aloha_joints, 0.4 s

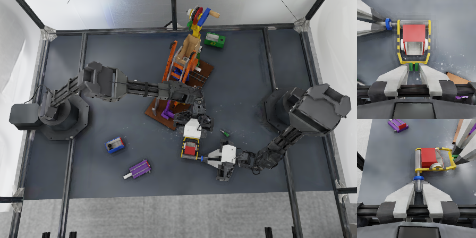R joints 49 26 45 72 -55 -21, -187 -112 19, 15 86 -48, 99 -17 -1, 9. L joints 0 46 -25 -25 76 108, -86 -61 26, -45 7 -89, 16 99 0, 18. Camera -319 -13 968, 30 1 -95, -2 -100 -1
[0.003, 0.805, -0.439, -0.437, 1.322, 1.882, 0.29, 0.849, 0.457, 0.778, 1.252, -0.960, -0.358, 0.15]

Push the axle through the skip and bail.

[0.007, 0.806, -0.438, -0.436, 1.317, 1.884, 0.00, 0.835, 0.460, 0.769, 1.241, -0.953, -0.363, 0.00]
